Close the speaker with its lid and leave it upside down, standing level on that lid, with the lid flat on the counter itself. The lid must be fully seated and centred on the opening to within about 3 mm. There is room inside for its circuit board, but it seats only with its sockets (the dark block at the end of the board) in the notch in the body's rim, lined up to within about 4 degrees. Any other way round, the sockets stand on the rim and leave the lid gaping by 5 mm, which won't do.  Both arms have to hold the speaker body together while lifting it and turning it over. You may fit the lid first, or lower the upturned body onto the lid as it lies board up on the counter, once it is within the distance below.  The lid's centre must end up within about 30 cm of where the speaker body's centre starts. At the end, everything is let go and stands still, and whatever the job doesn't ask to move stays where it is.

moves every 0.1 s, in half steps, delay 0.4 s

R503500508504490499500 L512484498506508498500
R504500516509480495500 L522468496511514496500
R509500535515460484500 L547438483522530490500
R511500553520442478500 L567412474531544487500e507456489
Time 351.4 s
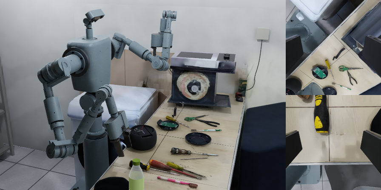C520 R481701592526596491466500406088e412698594 L532638801493600503590505543087e535638765

R505500562518436472500 L581414454537558484500e496464476
R506500564517436466500 L589428440539568484500
R502504565518438462500 L586478420529576492500
R500506564519438459500e418514526 L581524407522580501500e468544471
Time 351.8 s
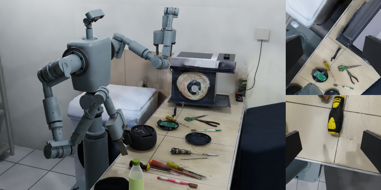C520 R483700600535593510496512401088e406699596 L542627798501598519597494522087e534635761

R498506565520442456500e426512531 L560568408512576510500e479570501
R497504563520446455500 L543590420508568516500
R495504557519454457500 L525602423503560520500
R497504550517462460500 L513608423502558523500
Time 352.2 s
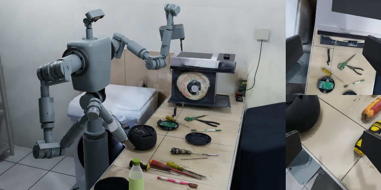C520 R485700615548577543549517415088e393703601 L560622782524592532593488465087e529635755

R498504537511476473500 L500608423502556523500
R499504522507486483500 L491608422501554525500
R499502509503494490500 L483604419499552526500
L478600415499552526500
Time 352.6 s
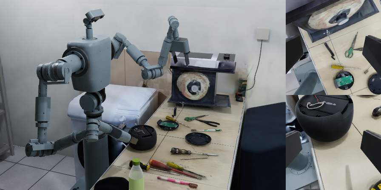C520 R484700627548553570581504441088e384705607 L566643766523594524567502426087e524650755

L471594413501552525500
L465590410501550525500
L460586408500548523500
L456584408498548524500
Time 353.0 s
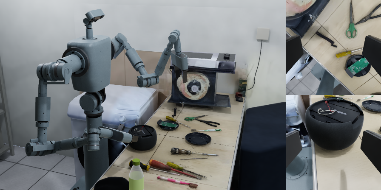C520 R484700630548547574584500446088e382706611 L563665748513598515531511405087e517663757

L450584414498546524500
L444586420496544525500
L440580441494538524500
L441572460493532522500
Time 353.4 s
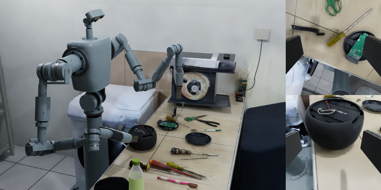C520 R484700630548547574584500446088e382706611 L555684729499599512492512401087e512670758

L458550477495520515500e502520523
L473530489497512510500e514512527
L493512498
hold
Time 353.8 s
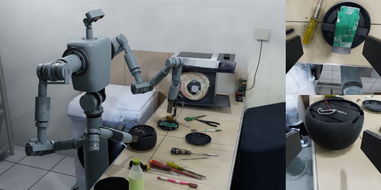C520 R484701630548547574584500446088e382706611 L542701716485598510462504408087e509674760

hold
hold
L491504503501500502493
L476510511504500505493
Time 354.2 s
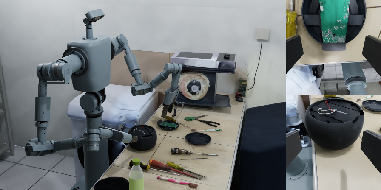C520 R484701630548547574584500446088e382706611 L538705714480598510457500410087e509677763

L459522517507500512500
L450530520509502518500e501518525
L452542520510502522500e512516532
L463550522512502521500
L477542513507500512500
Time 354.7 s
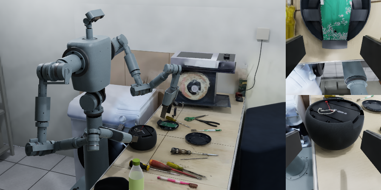C520 R484701630548547574584500446088e382706611 L534707717476596513457501410081e508679764

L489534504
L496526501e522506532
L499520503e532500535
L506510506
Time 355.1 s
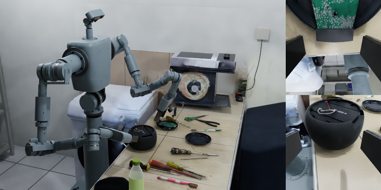C520 R484701630548547574584500446088e382706611 L525716720463591519456501410081e509681768

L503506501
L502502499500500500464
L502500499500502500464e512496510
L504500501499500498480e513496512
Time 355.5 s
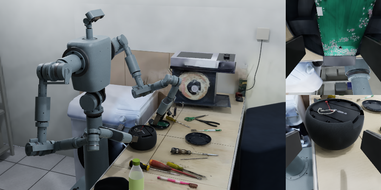C520 R484701630548547574584500446088e382706611 L524719720463591519456501410081e511682772

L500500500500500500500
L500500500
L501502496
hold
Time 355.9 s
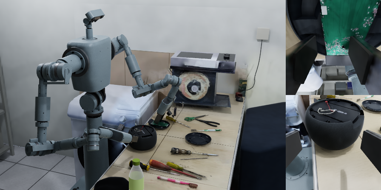C520 R484701630548547574584500446088e382706611 L524719720463591519456501410045e511682773

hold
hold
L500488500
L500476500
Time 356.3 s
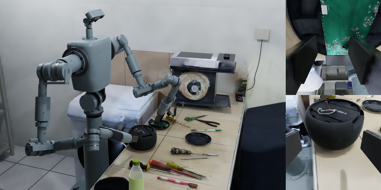C520 R484701630548547574584500446088e382706611 L524719720462591520456501410045e512682773

L488462496497500499540
L476452492497500497540e511492500
L471464489497500497526e515492505
L474480492499500498505
L485492495
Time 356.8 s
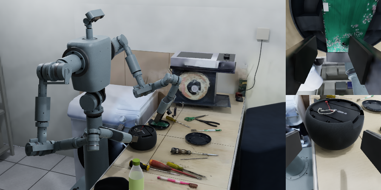C520 R484701630548547574584500446088e382706611 L523715720463591519456501410062e513681773

L497498497
hold
hold
L487502505500500500492
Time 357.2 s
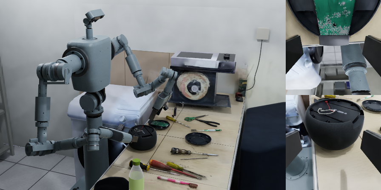C520 R484701630548547574584500446088e382706611 L518710719464591518456500410088e513681773

L476502511500500500492
L466520517
L460538519e494528543
L472540512e509516543
L493534509
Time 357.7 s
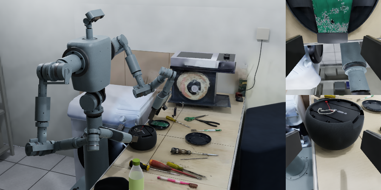C520 R484701630548547574584500446088e382706611 L516710720464591518456500410080e512682774

L499526503
L500520500
L501512502e517496517
L501506502e521492518
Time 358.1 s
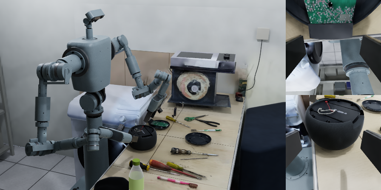C520 R484701630548547574584500446088e382706611 L510717722463591518456500410080e511686779

L503502501500500500465
L500500500500500500465
L500500500500500500482
L500500500500500500490
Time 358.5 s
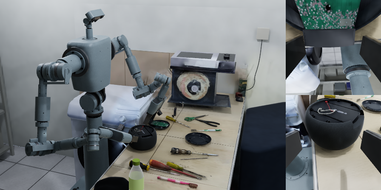C520 R484701630548547574584500446088e382706611 L510720722463591518456500410080e512686781

L500500500500500500490
L500500500500500500490
hold
hold
